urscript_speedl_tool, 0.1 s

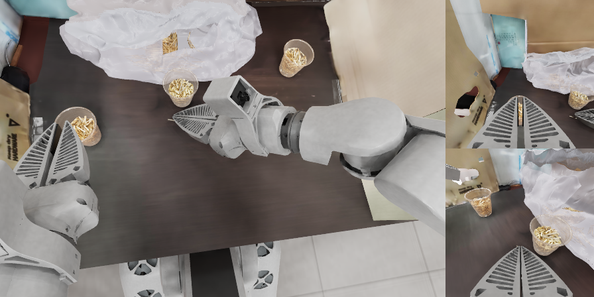R -26 462 192, -67 67 32, 42 0 91, 0. L -187 358 118, -22 51 83, 97 1 26, 8. Camera 478, 13 95 27, 99 -13 0

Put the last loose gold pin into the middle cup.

speedl(in_tool([0.022, -0.015, -0.020, 0.00, 0.00, 0.00]), a=5) # right
rq_move(255) # right
speedl(in_tool([0.000, 0.000, 0.000, 0.00, 0.00, 0.00]), a=5) # left
rq_move(239) # left
